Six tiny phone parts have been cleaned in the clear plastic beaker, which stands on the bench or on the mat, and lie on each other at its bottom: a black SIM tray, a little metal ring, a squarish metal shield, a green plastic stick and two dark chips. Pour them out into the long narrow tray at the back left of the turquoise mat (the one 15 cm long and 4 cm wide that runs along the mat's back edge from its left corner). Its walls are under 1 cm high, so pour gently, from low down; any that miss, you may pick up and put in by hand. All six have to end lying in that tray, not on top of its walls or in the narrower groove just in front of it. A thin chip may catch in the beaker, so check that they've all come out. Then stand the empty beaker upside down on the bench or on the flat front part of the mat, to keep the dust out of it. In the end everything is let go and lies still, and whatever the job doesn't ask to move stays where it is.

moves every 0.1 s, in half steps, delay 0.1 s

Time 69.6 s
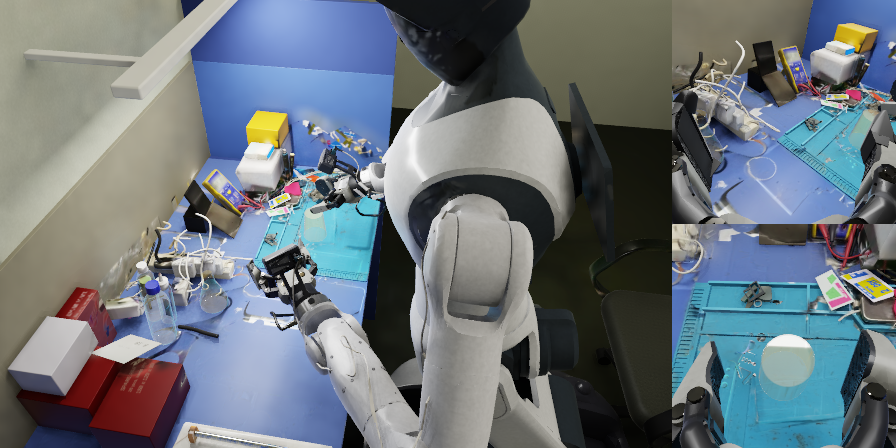C542 R483713512412547511513501599082e586638549 L465688440448488584585486551104e531673317

R454496487500494465467
R436488484499490463461
R426486485498490459476
R421500487496494461479
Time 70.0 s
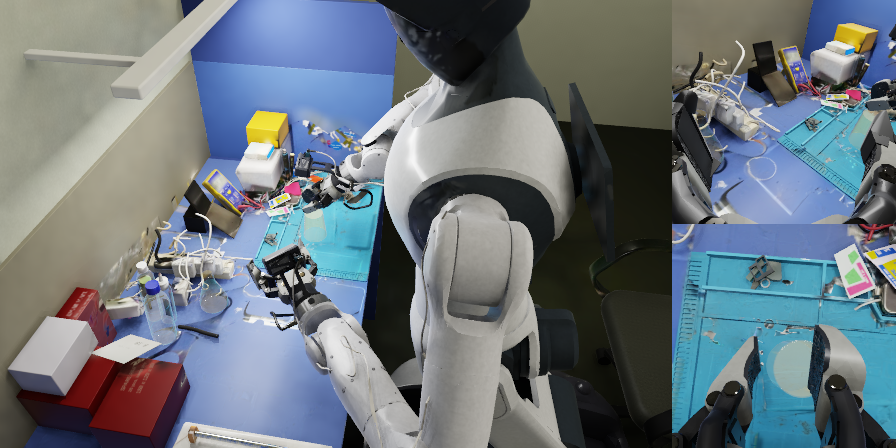C542 R479716509427568507509499600036e580639550 L465688440448488584585486551104e531673317

R417512484497494463489e415618461
R418532479496494468487e403606457
R423544480495496476491
R438560483497498478487
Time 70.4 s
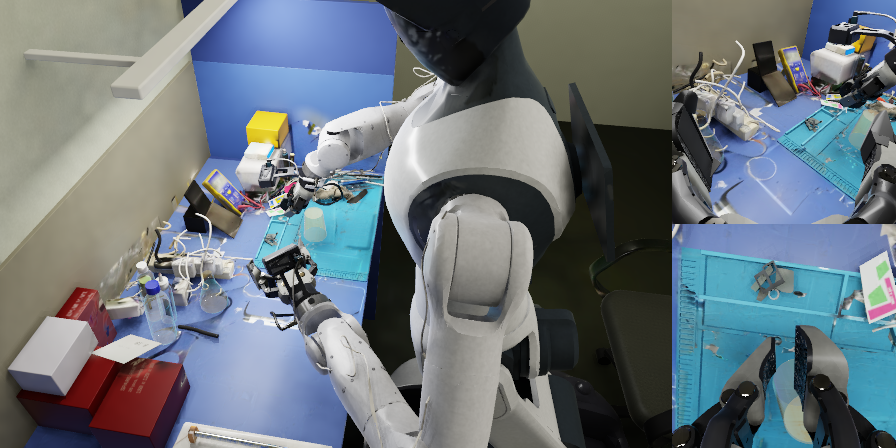C542 R465722507452587503503499600010e565660543 L465688440448488584585486551104e531673317

R445564484497498478492
R455556484498496480500
R463546488499498484500
R475532493499500490500
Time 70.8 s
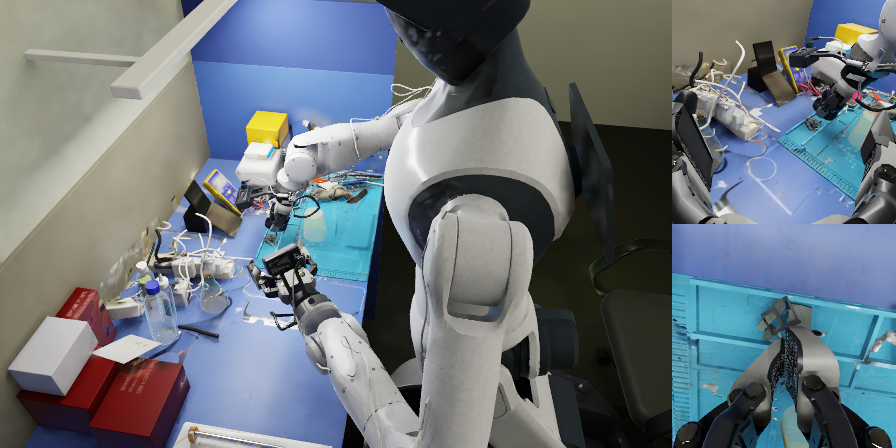C542 R457734504465594501501500600000e551669536 L465688440448488584585486551104e531673317

R486524494
R495516497
R499512498
R503506497
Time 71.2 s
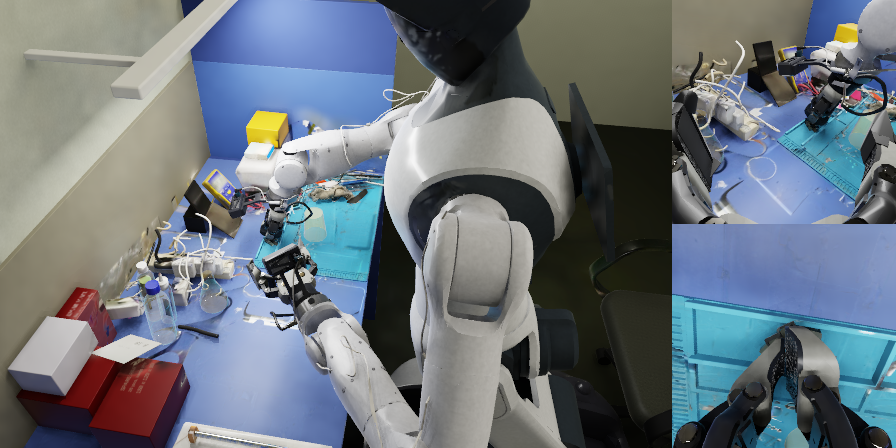C542 R454739503469595500501500600000e546671532 L465688440448488584585486551104e531673317

R506506494
R506506486
R507506481e494494502
R505506475e490496501
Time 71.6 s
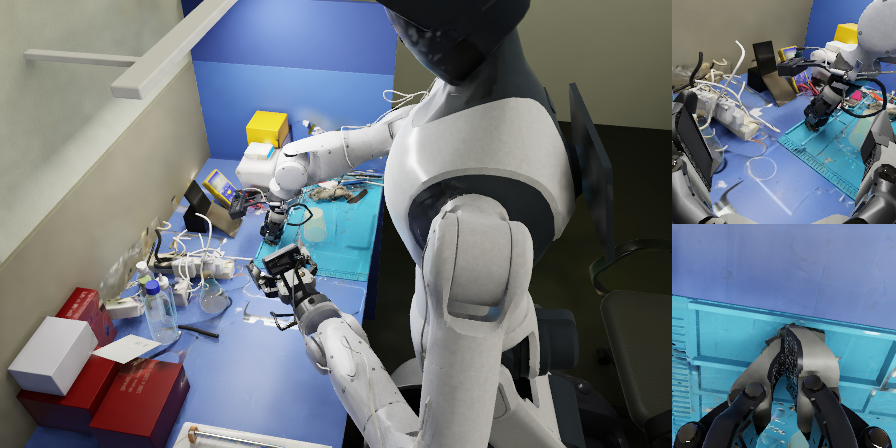C542 R454739502468595500501500600000e546671532 L465688440448488584585486551104e531673317

R504506478
R502508474
R501508470
R504502472
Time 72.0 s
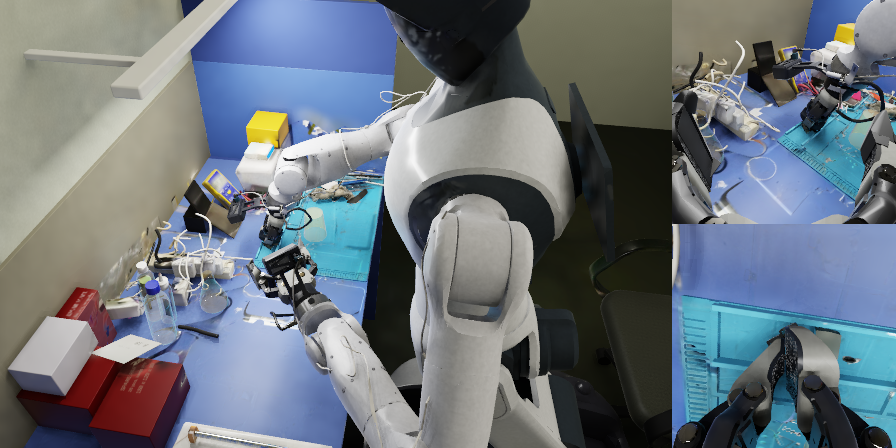C542 R453739498468595501501500600000e544671531 L465688440448488584585486551104e531673317

R507496475
R509474481
R507454487
R503442497
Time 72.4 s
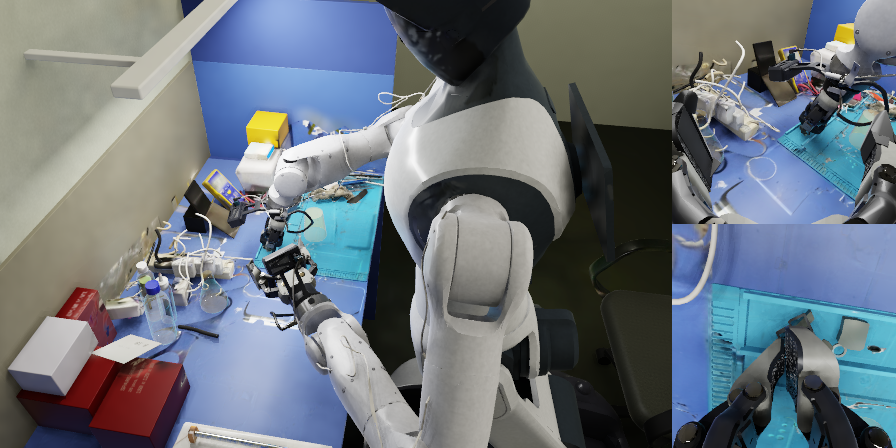C542 R455737493470595500501500600000e543671531 L465688440448488584585486551104e531673317

R503442501e491466526
R501456502e491468524
R500470506
R501486504
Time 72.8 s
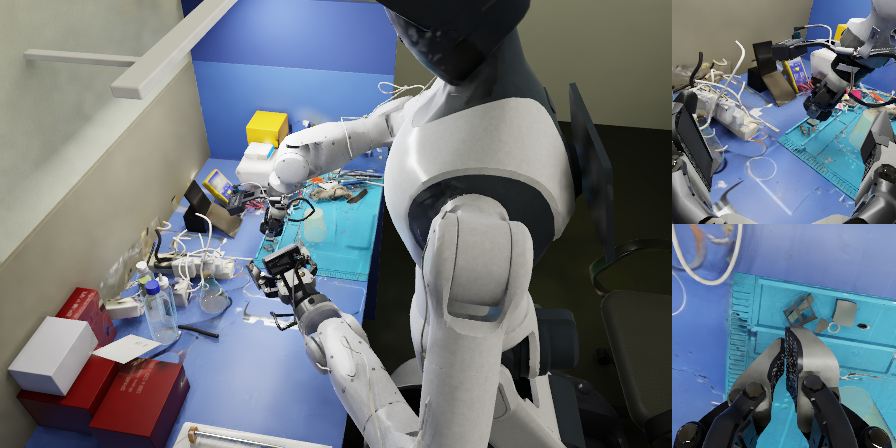C542 R456727492469595500501500600000e542667534 L465688440448488584585486551104e531673317

R501494502
hold
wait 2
R499508504499502498500
R499514509501502496500
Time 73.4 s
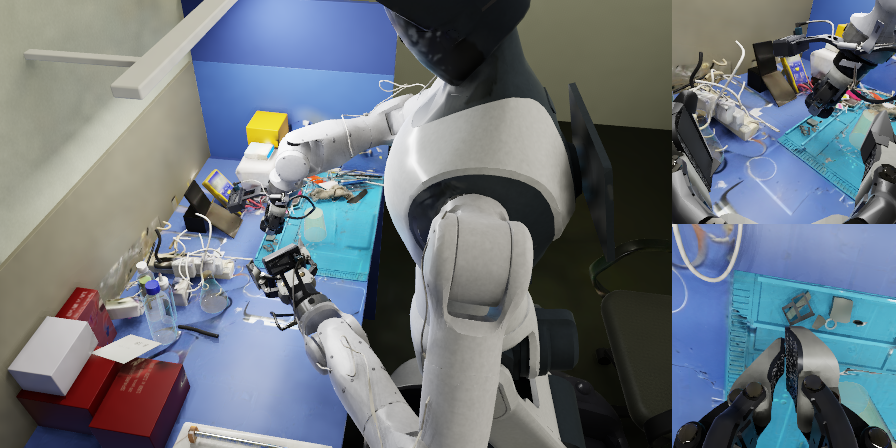C542 R456726493469595500501500600000e541666535 L465688440448488584585486551104e531673317

R496530516500506492500
R496540520499508490500
R494546521499510490500e481496493
R495546518499510490500e479496494
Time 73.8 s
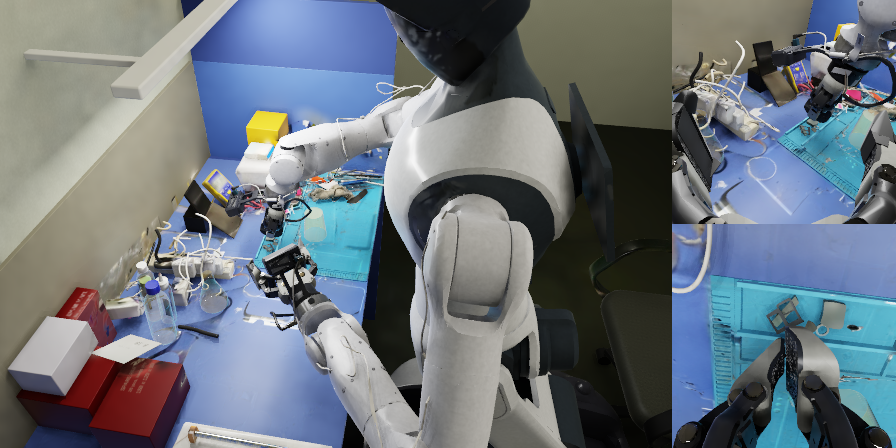C542 R456732496475597501505501600000e540667534 L465688440448488584585486551104e531673317

R495532516502506493500
R496524508
R498516501
R502514499
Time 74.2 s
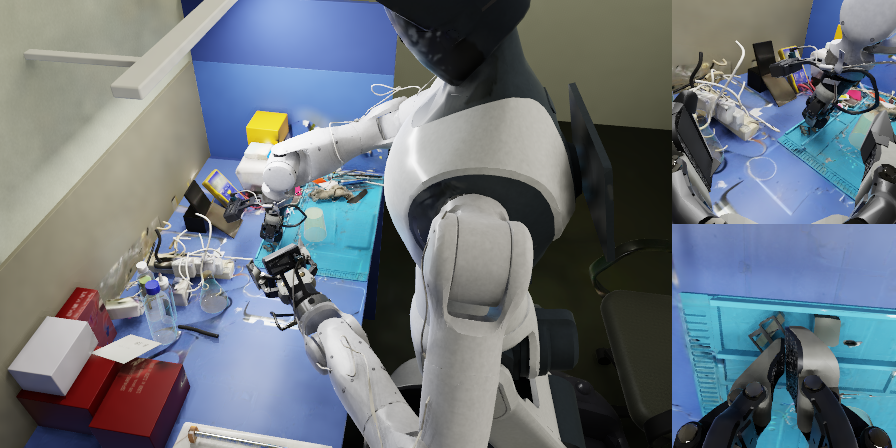C542 R455738499478598502509500600000e538667533 L465688440448488584585486551104e531673317

R503512501
R501510504e495492504
R502508508e496488508
R501504516
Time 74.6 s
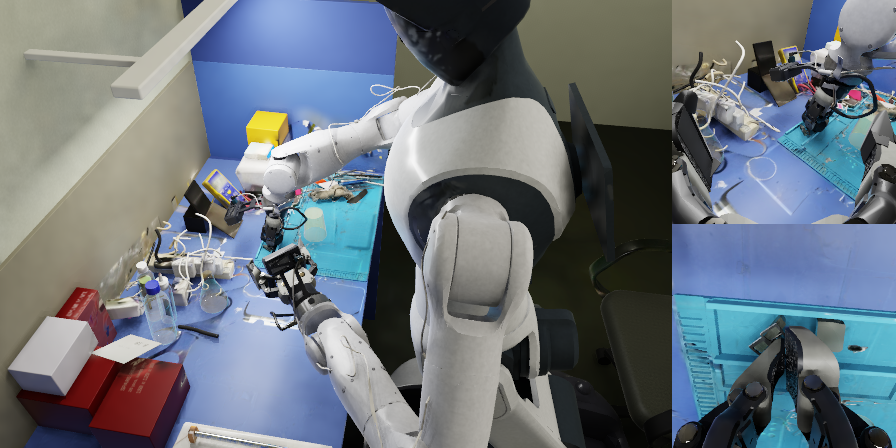C542 R455740498479598501509500600000e538666533 L465688440448488584585486551104e531673317

R503500516
R502496512
R502480508499500498534
R501466504499500498534
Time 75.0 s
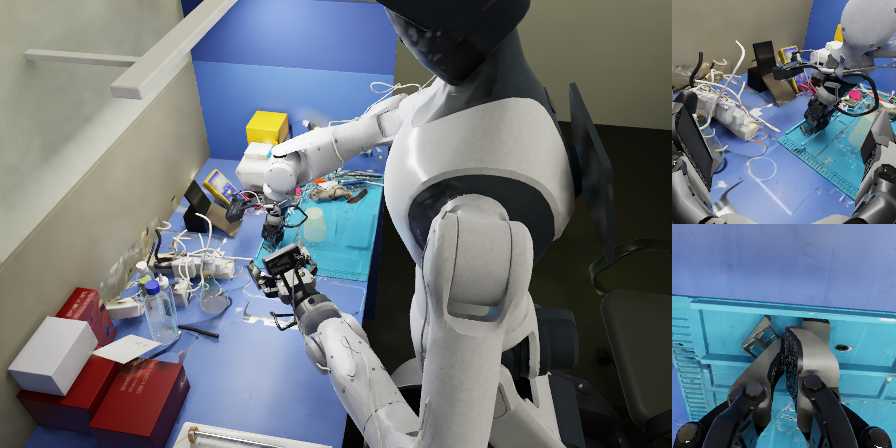C542 R456740501479598502509500600004e538665534 L465688440448488584585486551104e531673317

R501450502501500502540
R504442501501500502540
R504442501501500502531e499466523
R504448501501500502516e496464522
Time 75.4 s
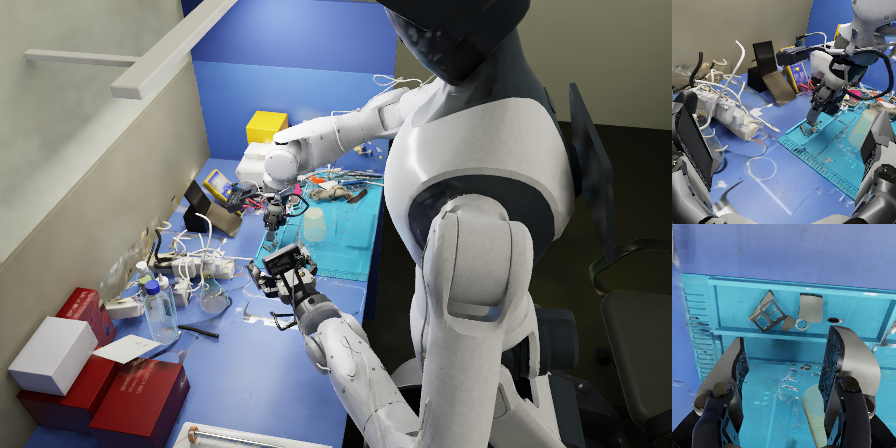C542 R457732501480598502509500600054e538662537 L465688440448488584585486551105e531673317

R503462503
R501474504
R501490502
hold
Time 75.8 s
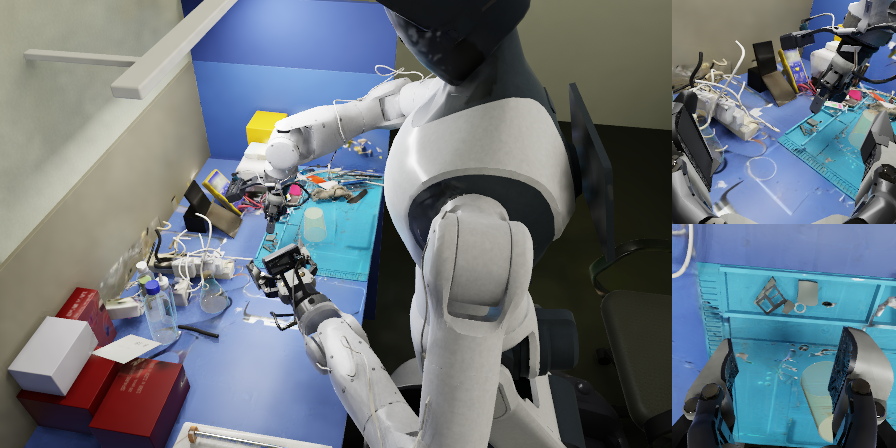C542 R458724501479598502509500600069e538657540 L465688440448488584585486551105e531673317

hold
hold
hold
hold
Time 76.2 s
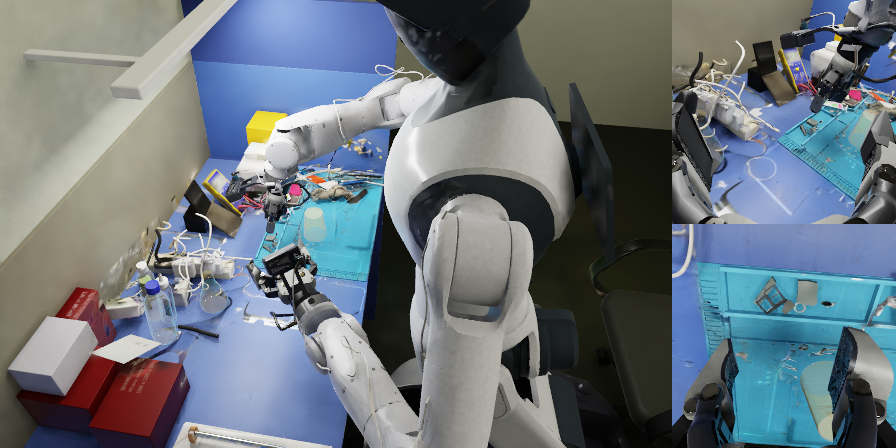C542 R458723501479598502509500600069e538657540 L465688440448488584585486551105e531673317

hold
hold
hold
hold
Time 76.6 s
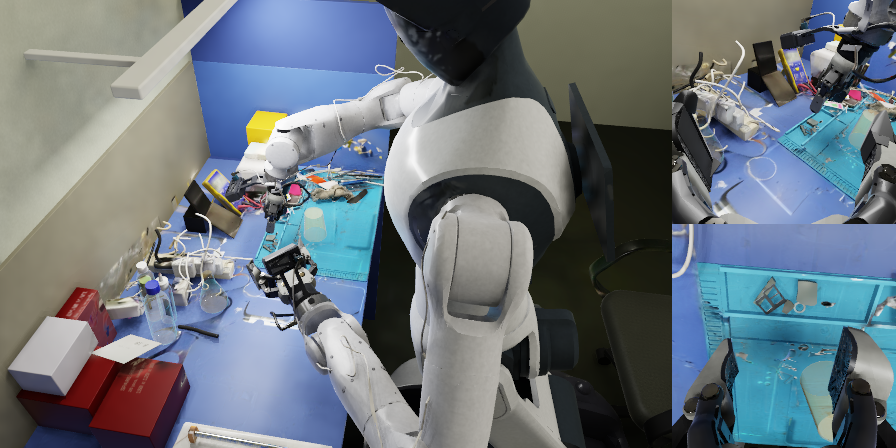C542 R458723501479598502509500600069e538657540 L465688440448488584585486551105e531673317

hold
hold
hold
hold
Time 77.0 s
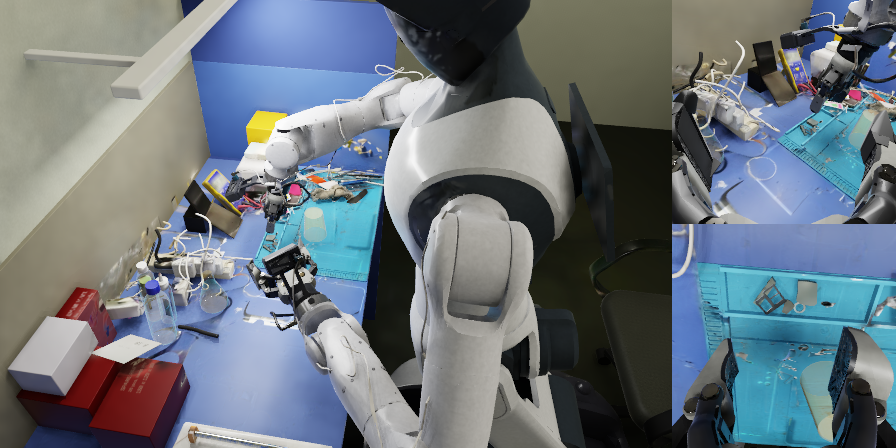C542 R458723501479598502509500600069e538657540 L465688440448488584585486551105e531673317

done
